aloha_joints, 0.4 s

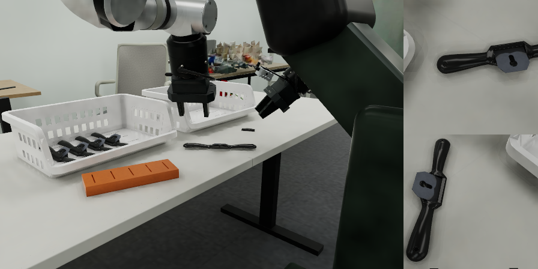R joints -20 -64 94 -119 65 48 1, 109 -142 95, 55 48 -69, 72 -69 10, 39. L joints -21 50 -58 -134 16 70 72, 164 90 127, 20 -32 -93, -84 -54 1, 52. Camera -387 640 307, 66 -69 -30, -73 -69 0
[-0.366, 0.869, -1.004, -2.345, 0.280, 1.218, 1.262, 0.59, -0.350, -1.121, 1.633, -2.084, 1.129, 0.834, 0.020, 0.44]

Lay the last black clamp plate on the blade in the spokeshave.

[-0.366, 0.869, -1.004, -2.345, 0.280, 1.218, 1.262, 0.59, -0.510, -1.233, 1.630, -2.184, 0.750, 0.754, -0.351, 0.45]
